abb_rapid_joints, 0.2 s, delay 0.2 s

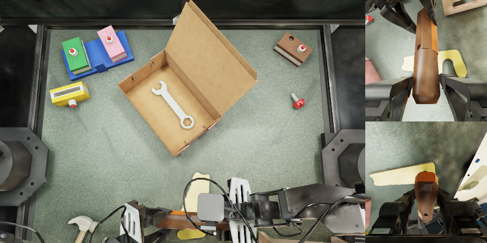R joints 12 0 36 20 24 5, -126 -71 99, -28 47 -83, -94 3 33, 36. L joints -33 8 33 70 36 -75, -123 39 103, 19 -71 -68, -95 5 -32, 36. Camera -1 2 712, 18 1 -98, 1 -100 0
T_ROB_R: MoveAbsJ [12.4,-0.1,36.0,19.9,24.5,4.9], vmax, fine, tool0;
T_ROB_R: g_MoveTo 35.9;
T_ROB_L: MoveAbsJ [-32.6,7.9,33.2,70.3,36.0,-74.9], vmax, fine, tool0;
T_ROB_L: g_MoveTo 35.8;

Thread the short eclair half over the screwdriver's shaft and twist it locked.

T_ROB_R: MoveAbsJ [20.7,0.3,31.8,-16.9,28.6,35.6], vmax, fine, tool0;
T_ROB_R: g_MoveTo 0.0;
T_ROB_L: MoveAbsJ [-25.0,2.8,36.9,65.1,23.3,-76.8], vmax, fine, tool0;
T_ROB_L: g_MoveTo 0.0;
